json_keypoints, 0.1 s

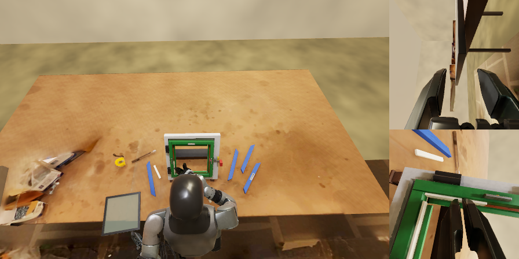R 257 86 120, 53 72 -45, 49 17 86, 4. L -41 295 0, 70 72 -2, -2 -2 -100, 40. Camera -81 -14 1034, 55 0 -84, 0 -100 0
{"right": {"points": [193.5, -0.6, 173.5, 251.2, 84.0, 109.9, 262.6, 88.1, 130.1]}, "left": {"points": [-124.6, 208.8, 3.0, -41.6, 294.6, -29.7, -40.7, 295.6, 30.1]}}

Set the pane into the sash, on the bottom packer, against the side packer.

{"right": {"points": [181.2, -21.4, 187.2, 237.2, 65.9, 125.8, 248.6, 69.5, 145.7]}, "left": {"points": [-103.5, 224.3, 3.3, -23.3, 313.0, -25.5, -22.5, 313.4, 28.6]}}
